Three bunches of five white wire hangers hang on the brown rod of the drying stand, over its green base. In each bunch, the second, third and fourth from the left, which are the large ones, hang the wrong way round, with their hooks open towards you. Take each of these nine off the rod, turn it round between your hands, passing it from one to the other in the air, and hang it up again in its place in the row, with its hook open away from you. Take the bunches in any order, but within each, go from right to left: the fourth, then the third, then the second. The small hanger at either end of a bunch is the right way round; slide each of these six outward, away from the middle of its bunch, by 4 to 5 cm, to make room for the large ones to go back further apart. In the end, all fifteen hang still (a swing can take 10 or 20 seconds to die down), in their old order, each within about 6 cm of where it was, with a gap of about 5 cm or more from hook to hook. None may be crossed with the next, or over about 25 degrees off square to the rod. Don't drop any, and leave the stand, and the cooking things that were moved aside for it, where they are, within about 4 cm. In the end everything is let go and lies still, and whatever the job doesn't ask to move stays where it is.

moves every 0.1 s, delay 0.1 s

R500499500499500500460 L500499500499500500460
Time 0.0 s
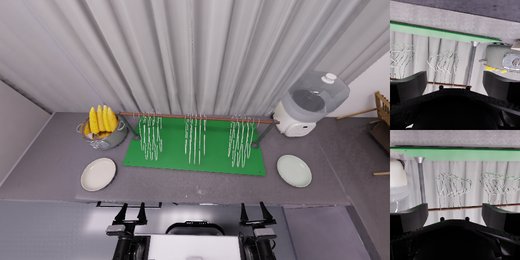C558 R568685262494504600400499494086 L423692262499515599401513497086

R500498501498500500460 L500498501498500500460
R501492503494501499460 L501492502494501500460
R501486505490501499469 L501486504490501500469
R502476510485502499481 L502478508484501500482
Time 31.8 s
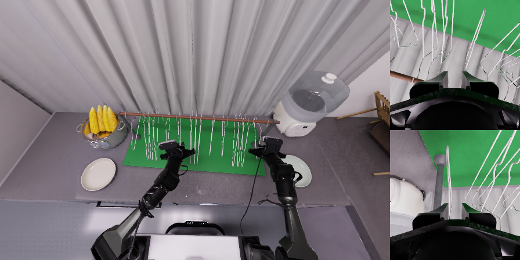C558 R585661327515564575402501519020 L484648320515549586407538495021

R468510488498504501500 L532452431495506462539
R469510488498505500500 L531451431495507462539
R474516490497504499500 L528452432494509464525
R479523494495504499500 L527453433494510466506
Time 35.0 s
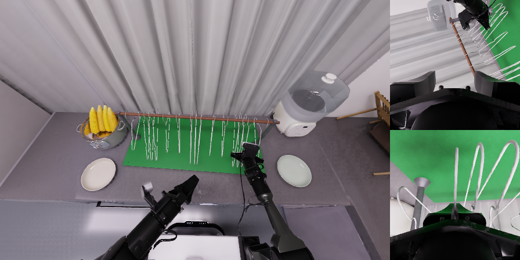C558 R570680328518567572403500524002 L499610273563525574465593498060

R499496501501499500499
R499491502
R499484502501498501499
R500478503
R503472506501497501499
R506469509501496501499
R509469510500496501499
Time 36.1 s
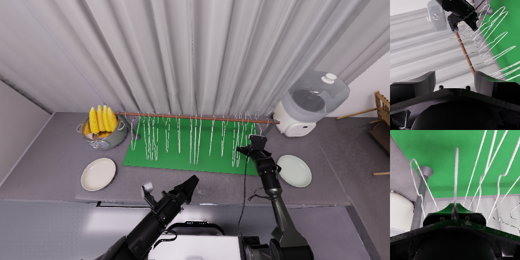C558 R575668332513572568402500519002 L499610273563525574465593498060

R505503514495497503499
R502514510497499503499
R500521506499500503499
R498521501502500502499
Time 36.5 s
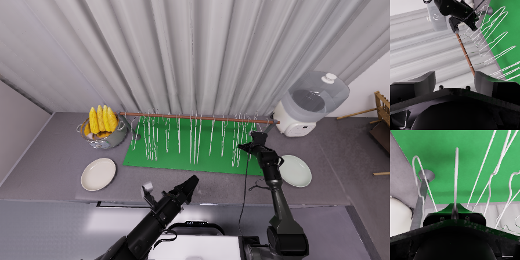C558 R577674334512578561402501517002 L499610273563525574465593498060

R498521499504500501499
R497516495506500501499
R496508491508500501499
R493501487509500501499
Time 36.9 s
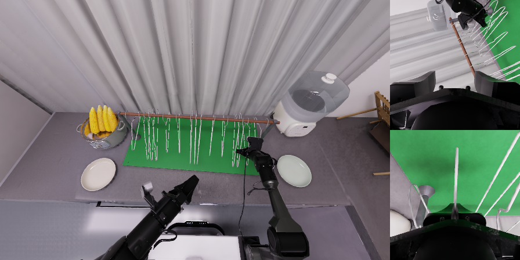C558 R578685332512579559402502517002 L499610273563525574465593498060

R491499484509500501499
R491497476509500501499
R491495471508500501499
R491492461508500498499
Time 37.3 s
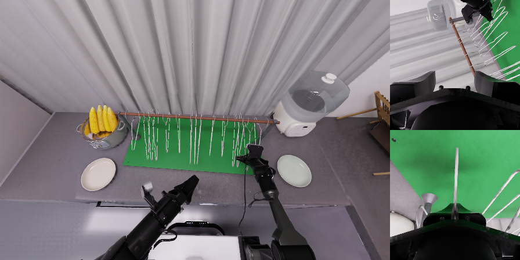C558 R577688323514577563402502519002 L499610273563525574465593498060

R492491454509500495499
R496493442509501489499
R499496434509502485499
R502495431513502482499
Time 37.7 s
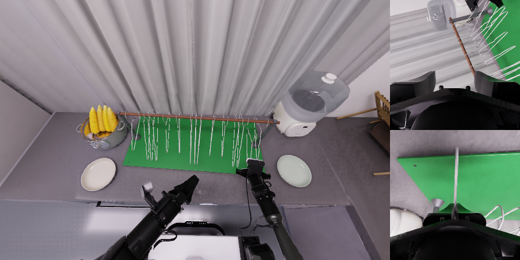C558 R576687302522570568403512520002 L499610273563525574465593498060

R507494431516502480499
R510492442520501482499
R513491454522501484499
R514486468525499486499
